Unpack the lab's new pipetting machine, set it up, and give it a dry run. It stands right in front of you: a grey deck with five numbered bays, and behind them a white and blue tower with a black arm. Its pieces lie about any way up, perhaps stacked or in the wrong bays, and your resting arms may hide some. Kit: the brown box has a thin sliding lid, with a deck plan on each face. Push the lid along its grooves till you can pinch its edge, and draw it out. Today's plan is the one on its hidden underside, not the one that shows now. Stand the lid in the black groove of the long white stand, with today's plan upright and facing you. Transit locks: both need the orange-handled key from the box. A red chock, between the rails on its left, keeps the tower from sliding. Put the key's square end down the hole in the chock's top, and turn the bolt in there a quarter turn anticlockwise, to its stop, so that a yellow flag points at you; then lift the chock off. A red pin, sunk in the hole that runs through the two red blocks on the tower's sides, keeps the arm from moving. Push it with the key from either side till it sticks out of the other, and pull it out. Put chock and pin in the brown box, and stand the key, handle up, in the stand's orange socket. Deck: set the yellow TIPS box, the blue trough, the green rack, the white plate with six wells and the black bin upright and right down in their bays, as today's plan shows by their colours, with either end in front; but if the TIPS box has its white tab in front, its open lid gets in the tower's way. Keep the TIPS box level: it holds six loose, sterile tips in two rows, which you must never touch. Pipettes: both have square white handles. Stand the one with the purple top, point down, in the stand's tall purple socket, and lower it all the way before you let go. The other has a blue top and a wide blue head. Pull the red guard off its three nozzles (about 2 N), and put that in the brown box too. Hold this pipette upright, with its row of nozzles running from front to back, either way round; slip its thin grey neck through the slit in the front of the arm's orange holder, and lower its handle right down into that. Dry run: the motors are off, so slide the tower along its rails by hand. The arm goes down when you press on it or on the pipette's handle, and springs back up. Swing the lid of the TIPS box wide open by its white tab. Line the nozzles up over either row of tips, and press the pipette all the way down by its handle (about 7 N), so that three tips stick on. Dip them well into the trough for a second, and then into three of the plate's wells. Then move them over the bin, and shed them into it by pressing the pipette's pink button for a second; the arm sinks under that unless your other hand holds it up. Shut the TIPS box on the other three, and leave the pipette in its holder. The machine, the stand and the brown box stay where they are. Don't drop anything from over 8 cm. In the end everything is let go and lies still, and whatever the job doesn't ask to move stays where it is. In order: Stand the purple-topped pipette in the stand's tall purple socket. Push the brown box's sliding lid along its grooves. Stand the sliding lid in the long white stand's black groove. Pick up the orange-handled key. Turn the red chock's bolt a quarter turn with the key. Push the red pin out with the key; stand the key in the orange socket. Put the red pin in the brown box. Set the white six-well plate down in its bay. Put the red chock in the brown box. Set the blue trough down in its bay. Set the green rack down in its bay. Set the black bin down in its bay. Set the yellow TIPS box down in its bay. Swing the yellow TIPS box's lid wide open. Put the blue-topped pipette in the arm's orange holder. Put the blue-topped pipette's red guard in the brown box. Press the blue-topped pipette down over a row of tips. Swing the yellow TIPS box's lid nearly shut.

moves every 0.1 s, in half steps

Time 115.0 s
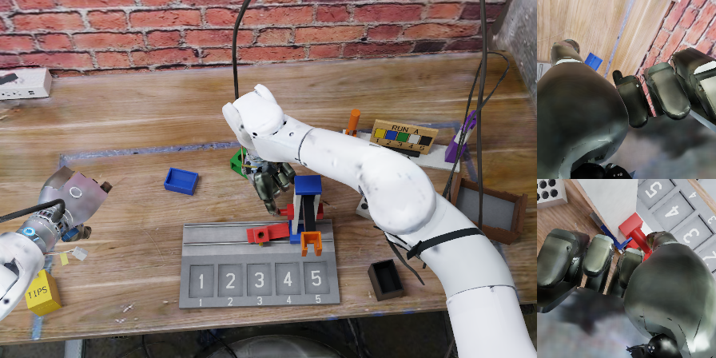C560 R504752372530569434499431427011e546656325 L418716356472591531526476593058e385691227

R474500498
R486500499
R494498500
R494498500
R496498500
